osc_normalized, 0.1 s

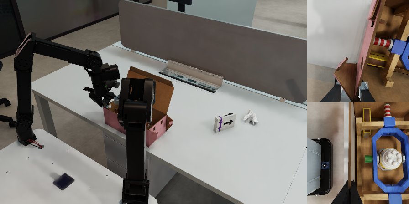R 274 -42 91, 3 58 -81, 100 -3 1, 3. L 289 113 94, 14 5 -99, 18 -98 -3, 22. Camera -411 -663 833, 67 48 -57, 58 -81 0

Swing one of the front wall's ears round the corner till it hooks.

[0.000, 0.000, 0.000, 0.000, 0.000, 0.000, 1.00, 0.003, -0.001, 0.001, 0.003, -0.005, -0.074, 0.65]
